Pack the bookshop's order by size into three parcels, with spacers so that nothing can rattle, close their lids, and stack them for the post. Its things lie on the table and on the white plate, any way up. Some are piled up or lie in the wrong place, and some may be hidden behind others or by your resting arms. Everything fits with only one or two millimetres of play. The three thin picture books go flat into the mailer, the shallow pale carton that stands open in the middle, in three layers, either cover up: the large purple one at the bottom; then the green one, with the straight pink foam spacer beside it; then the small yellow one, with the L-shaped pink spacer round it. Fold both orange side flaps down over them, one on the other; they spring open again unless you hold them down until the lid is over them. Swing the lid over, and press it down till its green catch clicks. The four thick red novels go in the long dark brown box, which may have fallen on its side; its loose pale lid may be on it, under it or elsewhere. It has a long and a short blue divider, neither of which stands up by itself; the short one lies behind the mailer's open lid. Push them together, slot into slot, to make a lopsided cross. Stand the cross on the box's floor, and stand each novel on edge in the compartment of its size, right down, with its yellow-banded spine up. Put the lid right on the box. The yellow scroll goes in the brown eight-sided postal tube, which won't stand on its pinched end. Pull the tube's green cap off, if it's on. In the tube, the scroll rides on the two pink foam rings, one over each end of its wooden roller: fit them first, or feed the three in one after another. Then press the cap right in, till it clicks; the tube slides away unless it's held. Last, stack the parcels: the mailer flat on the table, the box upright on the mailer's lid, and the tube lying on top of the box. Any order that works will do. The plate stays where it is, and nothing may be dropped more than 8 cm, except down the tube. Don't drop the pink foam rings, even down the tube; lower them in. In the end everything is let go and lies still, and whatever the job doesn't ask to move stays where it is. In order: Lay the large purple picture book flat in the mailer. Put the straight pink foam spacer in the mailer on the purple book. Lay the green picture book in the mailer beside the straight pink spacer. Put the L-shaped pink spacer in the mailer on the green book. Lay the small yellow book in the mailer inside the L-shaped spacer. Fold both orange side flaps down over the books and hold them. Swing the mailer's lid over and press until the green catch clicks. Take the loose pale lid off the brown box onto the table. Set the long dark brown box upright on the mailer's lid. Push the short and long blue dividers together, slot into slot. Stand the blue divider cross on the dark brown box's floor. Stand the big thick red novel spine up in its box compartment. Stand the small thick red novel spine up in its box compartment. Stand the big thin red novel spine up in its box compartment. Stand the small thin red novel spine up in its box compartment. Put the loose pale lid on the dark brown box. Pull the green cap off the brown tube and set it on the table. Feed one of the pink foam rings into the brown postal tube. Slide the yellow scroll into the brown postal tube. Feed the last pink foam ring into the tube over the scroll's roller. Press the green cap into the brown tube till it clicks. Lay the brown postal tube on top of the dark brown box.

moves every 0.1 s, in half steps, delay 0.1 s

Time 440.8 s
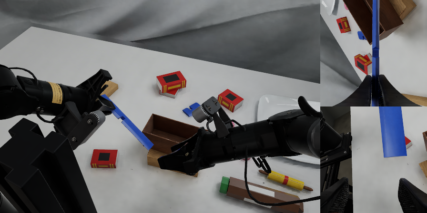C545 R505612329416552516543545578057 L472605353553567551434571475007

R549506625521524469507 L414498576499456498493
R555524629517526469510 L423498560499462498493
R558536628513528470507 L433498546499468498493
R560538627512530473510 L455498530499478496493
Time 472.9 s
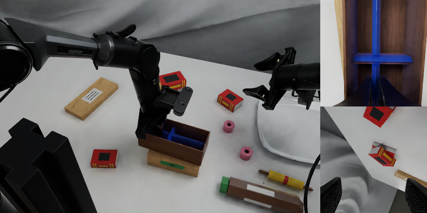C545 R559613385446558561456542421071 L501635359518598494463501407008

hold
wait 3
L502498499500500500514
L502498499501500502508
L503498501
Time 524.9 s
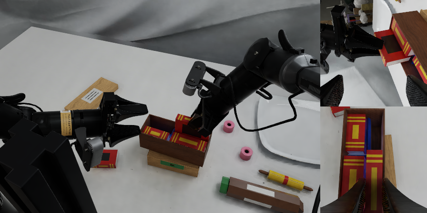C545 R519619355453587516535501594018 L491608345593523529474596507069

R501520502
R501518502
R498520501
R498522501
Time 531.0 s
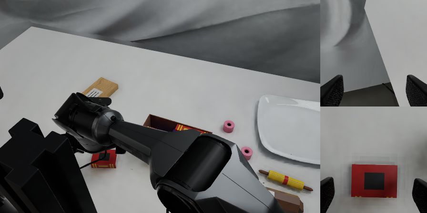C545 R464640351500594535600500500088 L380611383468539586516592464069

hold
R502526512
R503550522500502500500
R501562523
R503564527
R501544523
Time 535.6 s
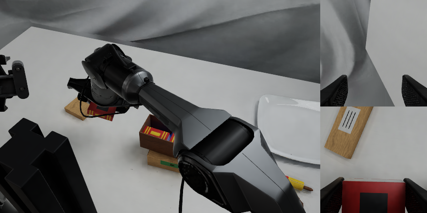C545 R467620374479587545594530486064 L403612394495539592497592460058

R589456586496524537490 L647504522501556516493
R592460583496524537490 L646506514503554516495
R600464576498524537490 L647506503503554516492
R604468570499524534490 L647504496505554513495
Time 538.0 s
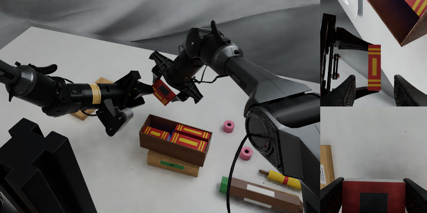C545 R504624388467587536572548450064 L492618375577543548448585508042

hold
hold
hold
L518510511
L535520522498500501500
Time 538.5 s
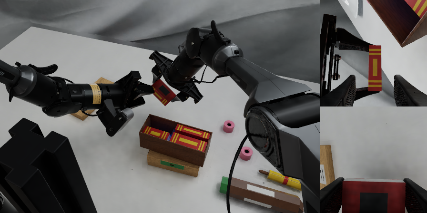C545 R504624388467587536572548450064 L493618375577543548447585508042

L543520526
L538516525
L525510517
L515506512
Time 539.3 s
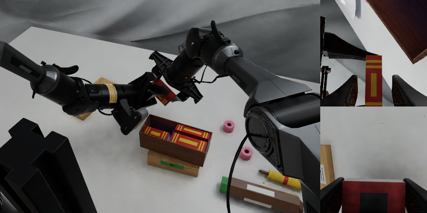C545 R504624388467587536572548450064 L500623379577544547447585508038

hold
hold
L500500500498500501494
L500500500498500501494
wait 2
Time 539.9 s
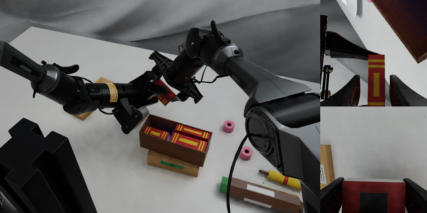C545 R504624388467587536572548450064 L500622380577543547448585507032

hold
hold
L500500500500500500495
L500500500500500500495
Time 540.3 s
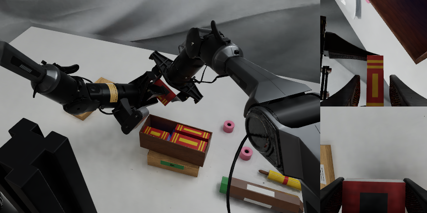C545 R504624388467587536572548450064 L500623380577544547447585507031

hold
hold
hold
hold
L500500500500500500481
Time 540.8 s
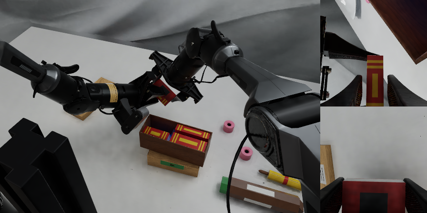C545 R504624388467587536572548450064 L500623380577544547447585507028

L498500501500500500481
L500500500500500500491
L498500501500500500491
L498500501500500500491
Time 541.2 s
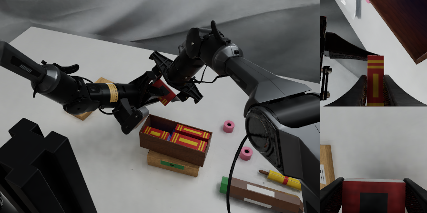C545 R504624388467587536572548450064 L500622380577544547447585507018

hold
hold
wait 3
R500498500500500500517
R500498500500500500517
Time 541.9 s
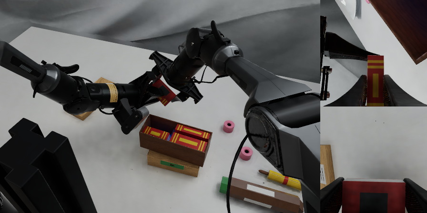C545 R504624388467587536572548450066 L500623379577544547447585507018

R500500500500500500512
hold
hold
hold
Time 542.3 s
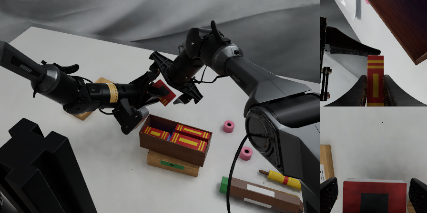C545 R504624388467587536572548450080 L500623379577544546447585507018

hold
R503490497
R508482491
R521468488
R537462485497502499500
R570476500496510499500 L490484497502496499490
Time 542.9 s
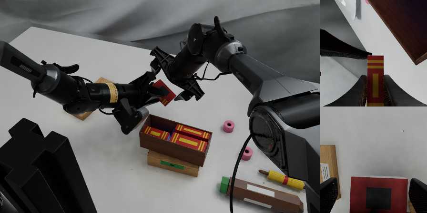C545 R505619388466586538571550451080 L500623379577544546447585507018

R594492515496518499500 L481468494503494497490
R611506523496522499500 L459436486507486496490
R618512525494524500500 L442412480508480493490
R617510521496524499500 L427420495497466497490
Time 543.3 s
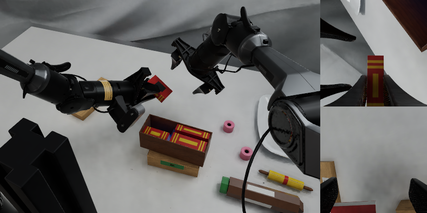C545 R520616391470586541566550444080 L496616378575542551448585507018

R616508518496524499500 L420438513485456499490
R615508514496522499500 L427472521467450503490
R613508510496522499500 L438492521456450502490
R597508505496520499500 L457504510449456500490
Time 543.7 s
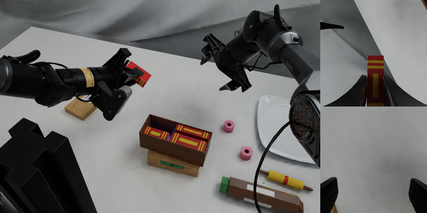C545 R539616395476586545557550435080 L484607380561547564449585487018

R581508502496516501500 L470508500446460497490
R554508498496512501500 L485508482441468495490
R537508496496508499500 L495508468439472493490
R518508496 L510504450438480492490
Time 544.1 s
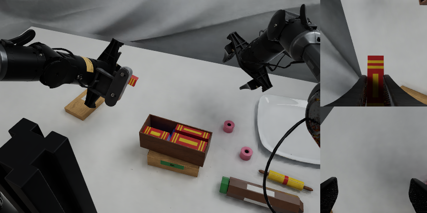C545 R552616396480586547551550430080 L479608380547566559456575451018

R506508494 L520500440436484492490
R504506494 L533496430434490491490
R504508494 L543494422432494492490
R504508494 L552492417432500492490
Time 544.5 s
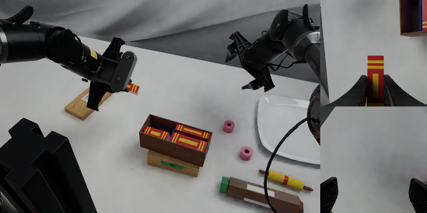C545 R553616396480586547550550430080 L481608372545581538465555424018

R504508494 L560488416430506492490
R502506495 L570500434433508495490
R501506497 L578512450434512497490
R501504497 L572532475444510502490
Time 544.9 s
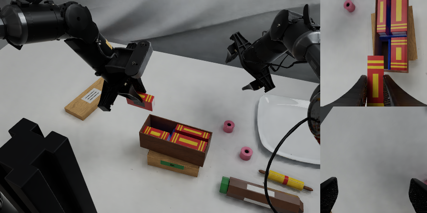C545 R553617396480587546550549429080 L491607362549587506466526409018

L563542491455508505490
L544536498470506504490
L530526496480504503490
L516512492487504500490
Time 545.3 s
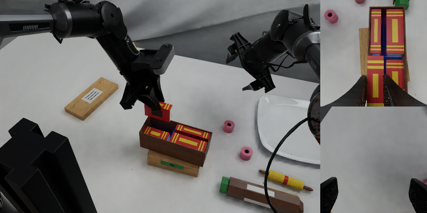C545 R553617395480587546550549428080 L500613362547587486464504407018

L509502490492504501490
L506498492496504499490
L506498492
L504498492
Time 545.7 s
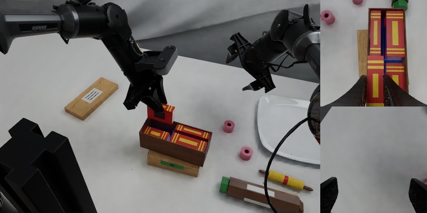C545 R553617395481587546550549428080 L502615362547587483463502407018

L504498492
L504498492
L502500495
hold
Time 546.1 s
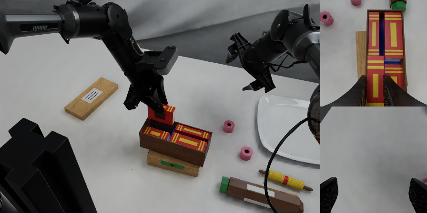C545 R553617395481587546550549428080 L502614361547586482463500407018

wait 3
L501514502
L503530501
L498534507
L494534513503498501490
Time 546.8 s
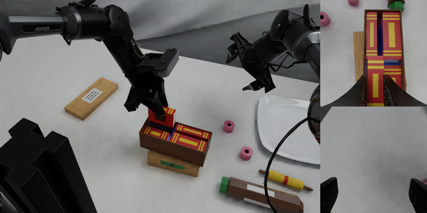C545 R553617395481587546550549428080 L502616361547586480462499408018

L495532516
L494530515
L496524512
L495522510
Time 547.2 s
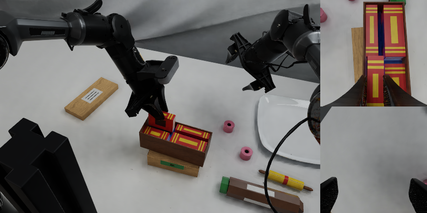C545 R553617395481587546550549428080 L502621361546586480461499408018

L495522510
L495524510
L495524510
L495520510
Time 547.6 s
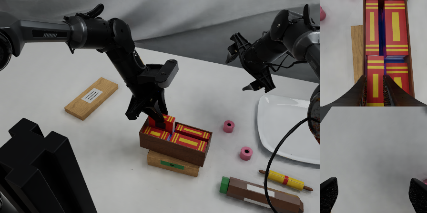C545 R553617395481587546550549428080 L502623361546586480461500408018

L494518508
L496516506
L496514506
L496514506
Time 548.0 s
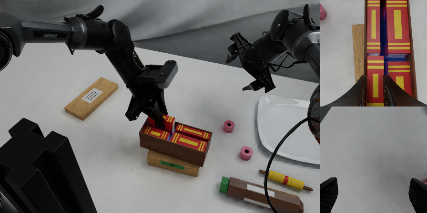C545 R553617395481587546550549428080 L502624362547586480461500408018

L496514506
L495512504
L497504503
L499496503
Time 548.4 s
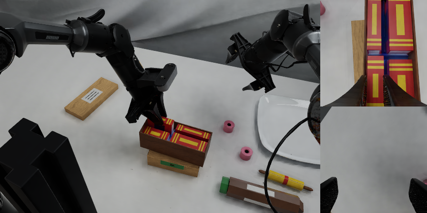C545 R553617395481587546550549428080 L502626362546587481462499408018

L501494502
L501496502
L501496502
L501496502
L501496502
L501496502
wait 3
L501496502500500500514
L501498502500500500510
L500498500500500500506
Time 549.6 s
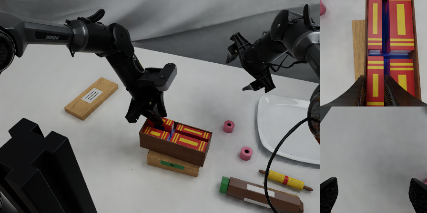C545 R553617395481587546550549428080 L502626362546587481462500407024

hold
hold
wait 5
R504504492501490496500 L499490498
R507506485501482491500 L499478498
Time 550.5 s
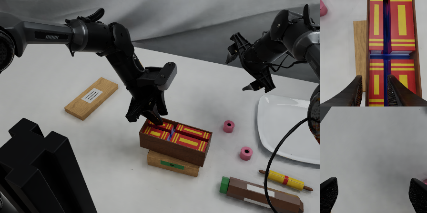C545 R553617395481587545550549429080 L502625363546587481462500407027

R516512465501464483500 L490462514499490498507
R522510452504450475500 L481454525499480498507
R524504445507440470500 L461468558501458497520
R523502444507436470500 L446484584503442497517
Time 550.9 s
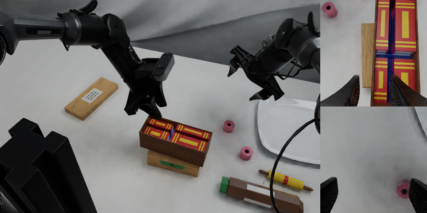C545 R557622388481590539568541439080 L500620366549586485469502405037

R520502442507434472495 L430504598504432494526
R519504439508434474495 L421514603504428494518
R518504435509434476500 L413522597502428495525
R516504435509432478500 L409522592502426495517
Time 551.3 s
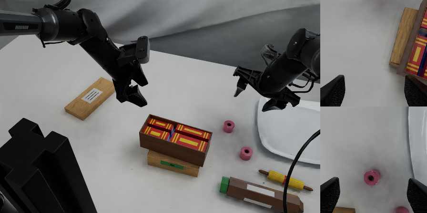C545 R561625377481593532591529469075 L488619380553585506504505400070

R513506434509432478500 L400528585501426496523
R511508433508432480500 L394534580498426494516
R510508431508432480495 L387546572496426495508
R509508427509432482495 L385554567495428498500
